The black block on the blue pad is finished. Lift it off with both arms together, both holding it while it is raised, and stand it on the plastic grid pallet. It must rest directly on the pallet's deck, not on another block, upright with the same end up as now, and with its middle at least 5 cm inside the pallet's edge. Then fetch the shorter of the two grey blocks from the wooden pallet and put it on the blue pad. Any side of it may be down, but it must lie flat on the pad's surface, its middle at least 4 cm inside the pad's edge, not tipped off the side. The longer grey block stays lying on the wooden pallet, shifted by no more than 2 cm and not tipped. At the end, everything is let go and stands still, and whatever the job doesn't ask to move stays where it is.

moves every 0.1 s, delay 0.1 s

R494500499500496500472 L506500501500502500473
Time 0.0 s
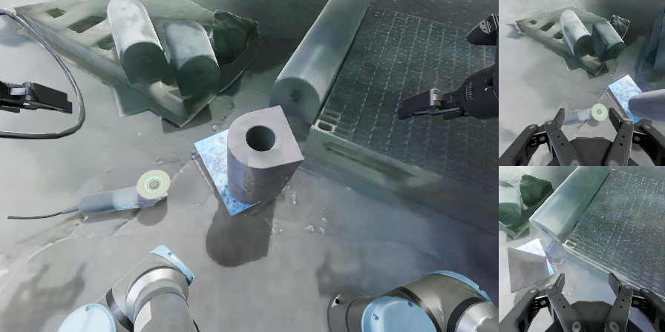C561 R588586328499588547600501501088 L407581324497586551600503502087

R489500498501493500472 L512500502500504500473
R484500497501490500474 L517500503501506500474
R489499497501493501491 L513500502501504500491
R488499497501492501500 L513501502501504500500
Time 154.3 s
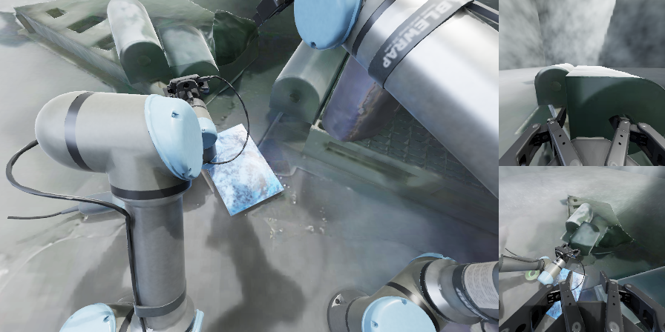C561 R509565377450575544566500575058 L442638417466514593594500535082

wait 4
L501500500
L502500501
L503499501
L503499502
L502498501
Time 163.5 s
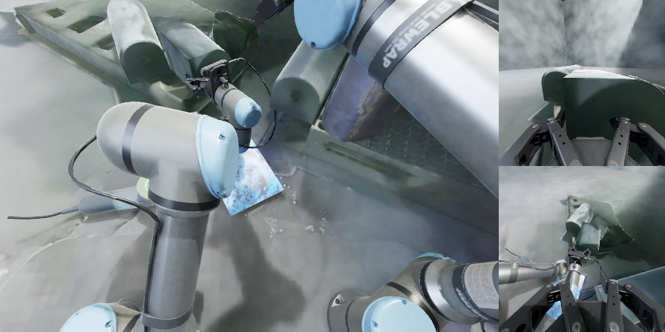C561 R509565377450575544566500575058 L455634422441514580581500559082

L502500501
L502501501499498500500
L501500502
L502500502500498500500
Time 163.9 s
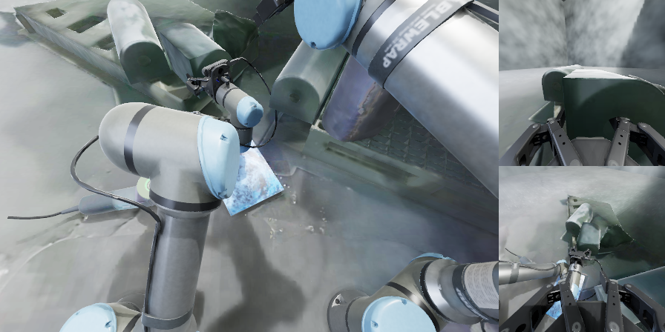C561 R509565377450575544566500575058 L456634423440515579580500560082

L502501501
L501501501
hold
hold
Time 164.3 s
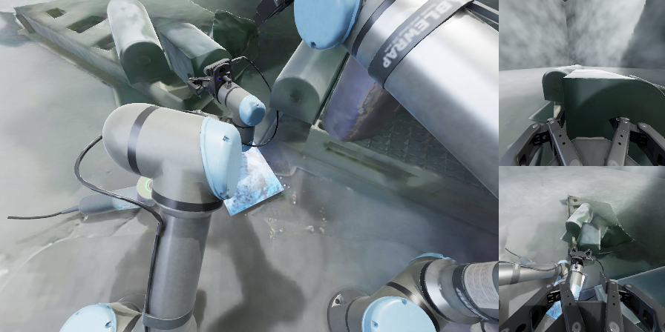C561 R509565377450575544566500575058 L456634423439514578579500561082

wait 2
L500500500
hold
L500501500
L500502499
L500503499
L500503499
L500504499
L500504499
L500505499
L500504498
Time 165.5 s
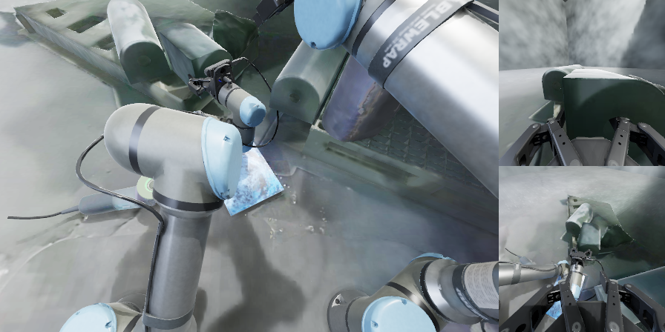C561 R509565377450575544566500575058 L457635423439514578579500561082

L500505498
L500505498
L500504499
L499504499
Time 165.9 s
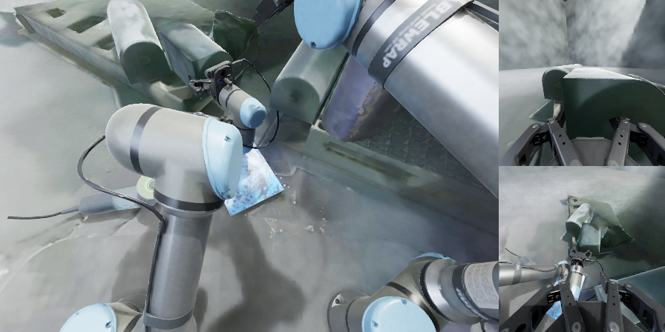C561 R509565377450575544566500575058 L457636422440514578579500561082

L499503499
L499503499
L499502499
L499502500
L499502500
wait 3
L499501500
L498500500
L498498501
L498497501
L497495502
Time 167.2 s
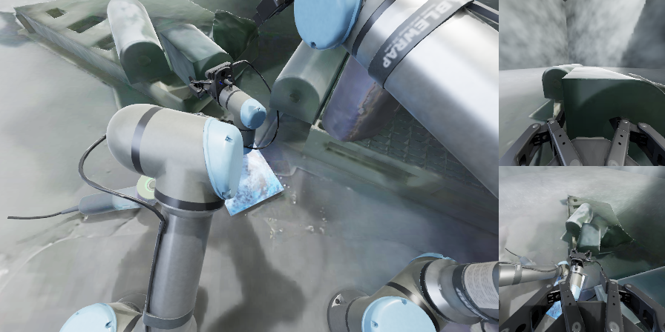C561 R509565377450575544566500575058 L457636422440514578579500561082

L497494502
L497493502
L497494502
L496495501
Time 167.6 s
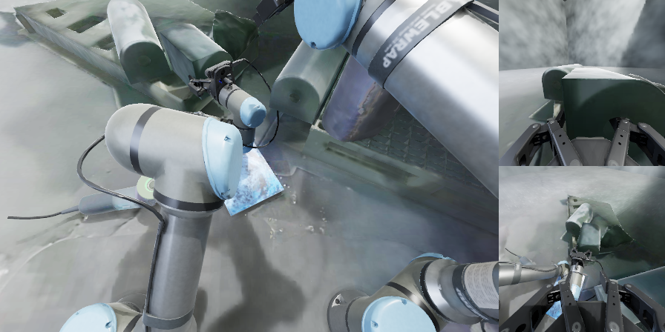C561 R509565377450575544566500575058 L457635422440514578579500561082

L496496500500501500500
L494497499500502500500
L493498497500503500500
L492498496501504500500
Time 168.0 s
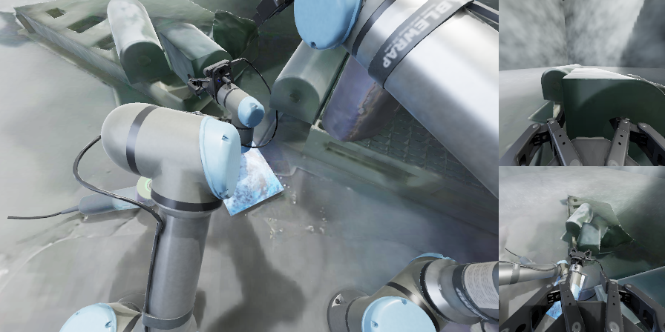C561 R509565377450575544566500575058 L456635422442515580581500559082

L492498495501504500500
L492497495501504500500
L493496495500504500500
L493496495500504500500
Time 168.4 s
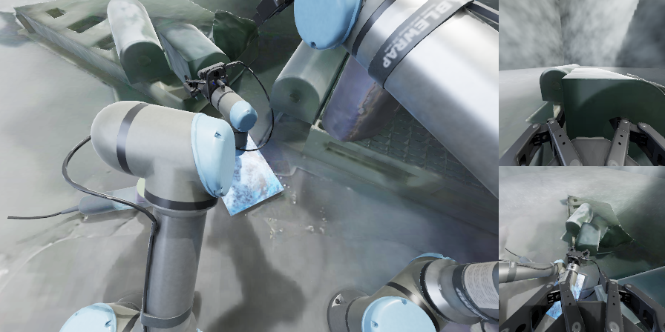C561 R509565377450575544566500575058 L454635421446515583584501555082

L493496495501504500500
L493496495501504500500
L493496495501504500500
L493495496501504500500
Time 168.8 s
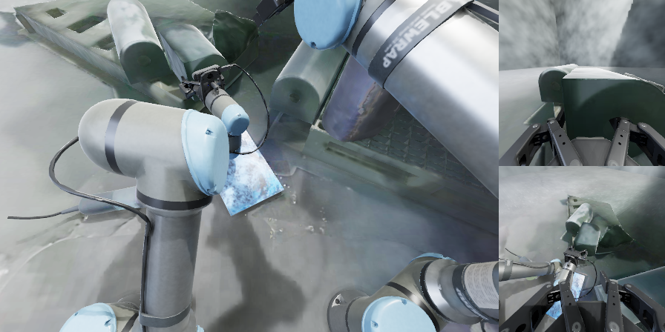C561 R509565377450575544566500575058 L451635419450515585587501550082

L493495496501504500500
L493495496501505500500
L493496495501505499500
L493496496501504499500
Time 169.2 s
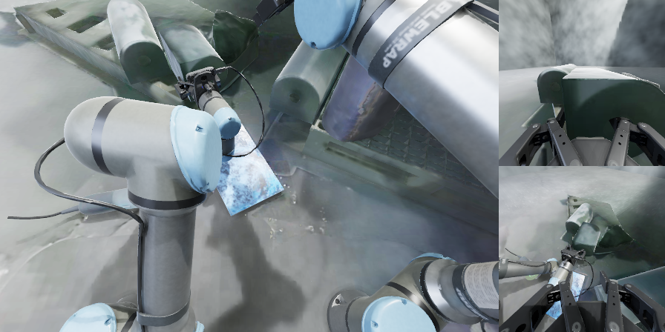C561 R509565377450575544566500575058 L449635418456515588589501545082

L493496496501504500500
L495495497
L495495497501503500500
L496495497
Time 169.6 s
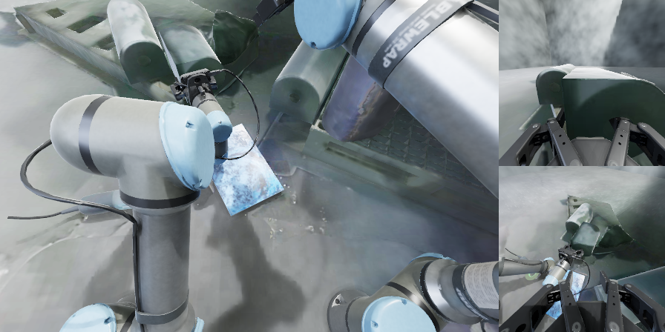C561 R509565377450575544566500575058 L447635418459515590591501541082

L496496497501503500500
L496496497
L496495498501503500500
L495495498
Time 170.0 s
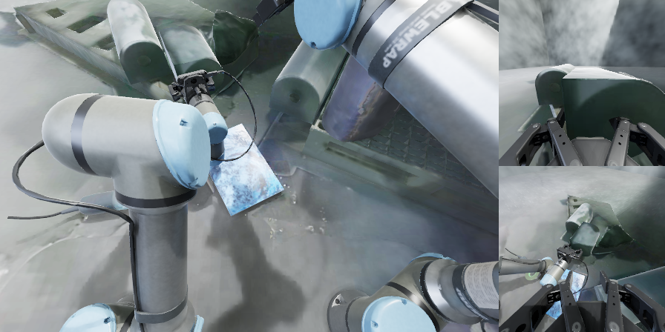C561 R509565377450575544566500575058 L446635417462515591592501539082

L496495498501502500500
L497496498501502500500
L497496498
L497495498501502500500
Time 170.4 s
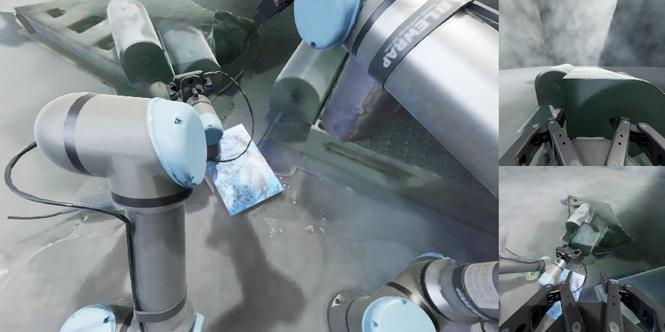C561 R509565377450575544566500575058 L445635416464516592593500536082

L497495498
L496495498502502500500
L498496498
L497496498
